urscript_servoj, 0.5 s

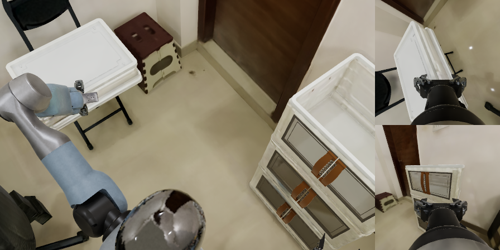R joints -95 62 72 134 40 -34 -23, 419 -339 723, 93 24 -28, 25 -97 -1, 104. L joints 75 27 18 -91 -62 7 -6, 311 770 534, 38 46 -80, -52 -61 -59, 103. Camera -39 -117 1831, 36 31 -88, 65 -76 0
servoj([-1.6647, 1.0895, 1.2584, 2.3325, 0.6937, -0.5989, -0.4063]) # right
rq_move(0) # right
servoj([1.3094, 0.4665, 0.3156, -1.5894, -1.0881, 0.1211, -0.1041]) # left
rq_move(1) # left

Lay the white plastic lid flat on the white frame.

servoj([1.2761, 0.5157, 0.3485, -1.7984, -1.1309, 0.1879, -0.2477]) # left
rq_move(0) # left
